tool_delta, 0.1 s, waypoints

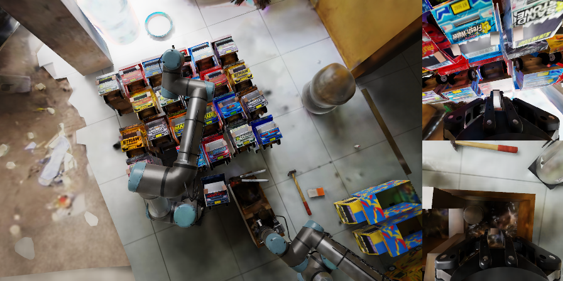R 273 1318 -253, 0 100 1, 45 1 -89, 36. L -166 1058 619, -5 86 50, -100 -1 -9, 17. Camera 1447, 0 98 18, 100 0 0

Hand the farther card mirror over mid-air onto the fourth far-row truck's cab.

R500500510500500499499 L508499516500500500483
